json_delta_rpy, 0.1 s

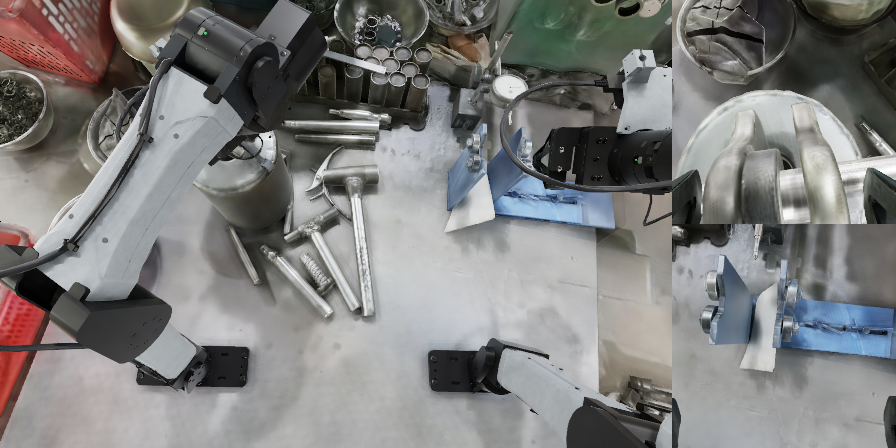R 274 -303 307, 46 2 -89, 1 -100 -2, 98. L 350 175 277, 41 50 -76, 76 -65 -2, 80. Camera 53 -2 730, 30 2 -95, 2 -100 -1

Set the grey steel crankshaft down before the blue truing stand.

{"left": {"grip": 0.80}}
